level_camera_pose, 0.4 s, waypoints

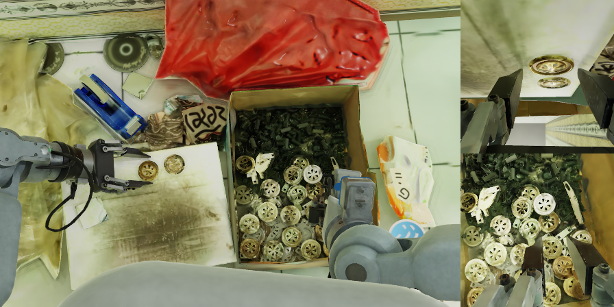R 171 1030 180, -1 90 43, 100 4 -5, 24. L -157 1070 240, 72 69 8, -11 0 99, 49. Camera 1178, 0 97 25, 100 0 0
R543758295499590543600504495024 L461767310572569508489500599049

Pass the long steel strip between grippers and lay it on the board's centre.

R551769298503588548600501492023 L460763310572569508489500599050
